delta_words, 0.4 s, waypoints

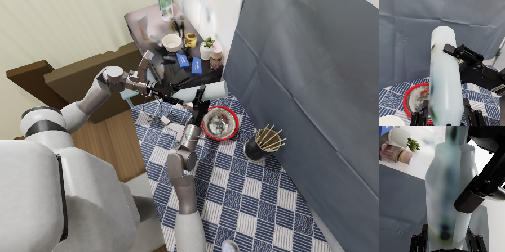R 61 562 379, 34 -16 93, -40 -92 -1, 58. L -30 598 388, 96 14 -22, -18 -26 -95, 56. Camera 849, 0 92 40, 100 0 0

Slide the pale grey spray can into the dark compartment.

R right 0 tipaway 0 open 12 L right 0 close 41
